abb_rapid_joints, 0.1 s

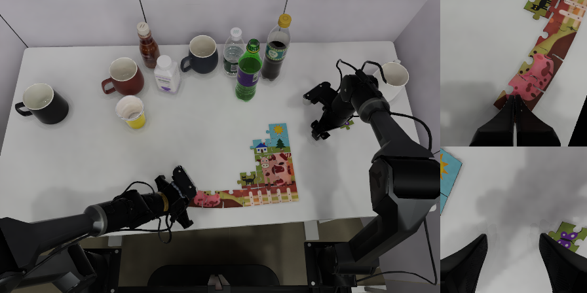R joints -4 107 -73 -1 61 -40, 351 -320 35, 0 2 -100, 60 -80 -2, 64. L joints -54 82 -27 0 8 1, 166 62 14, 27 -46 -85, -85 -53 2, 0. Camera -3 -2 848, 35 -3 -94, -2 -100 2
T_ROB_R: MoveAbsJ [-3.7,106.9,-73.2,-1.2,61.0,-40.1], vmax, fine, tool0;
T_ROB_R: g_MoveTo 64.3;
T_ROB_L: MoveAbsJ [-54.5,81.8,-27.1,0.5,7.5,1.0], vmax, fine, tool0;
T_ROB_L: g_MoveTo 0.0;

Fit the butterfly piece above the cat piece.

T_ROB_R: MoveAbsJ [-8.1,109.5,-79.3,-1.8,64.1,-37.0], vmax, fine, tool0;
T_ROB_R: g_MoveTo 64.8;
T_ROB_L: MoveAbsJ [-54.1,82.0,-25.9,1.1,8.4,0.3], vmax, fine, tool0;
